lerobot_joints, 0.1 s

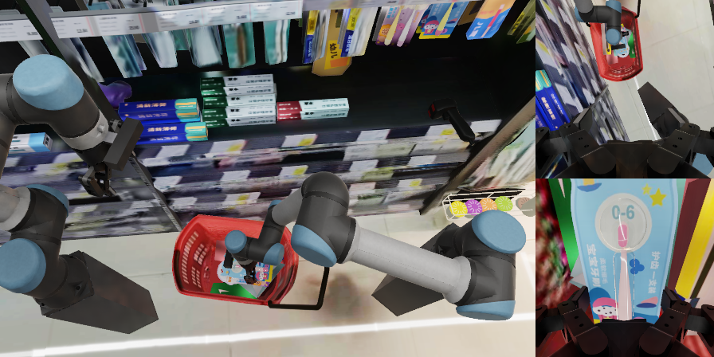R joints -156 -8 77 -146 -87 -11, 88 33 -490, -13 -20 -97, 97 -21 -9, 81. L joints -204 -116 100 -75 -90 18, 124 280 324, 0 -1 -100, -94 34 0, 85. Camera -253 -8 1024, 44 -2 -90, -7 -100 -1
{"right_j1.pos": -156.0, "right_j2.pos": -7.7, "right_j3.pos": 76.7, "right_j4.pos": -145.6, "right_j5.pos": -87.4, "right_j6.pos": -10.8, "right_grip.pos": 95, "left_j1.pos": -204.1, "left_j2.pos": -115.5, "left_j3.pos": 99.9, "left_j4.pos": -74.8, "left_j5.pos": -90.1, "left_j6.pos": 17.9, "left_grip.pos": 100}

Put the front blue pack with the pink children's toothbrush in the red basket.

{"right_j1.pos": -156.0, "right_j2.pos": -5.1, "right_j3.pos": 74.4, "right_j4.pos": -145.9, "right_j5.pos": -87.4, "right_j6.pos": -10.8, "right_grip.pos": 49, "left_j1.pos": -204.1, "left_j2.pos": -115.5, "left_j3.pos": 99.9, "left_j4.pos": -74.8, "left_j5.pos": -90.1, "left_j6.pos": 17.9, "left_grip.pos": 100}
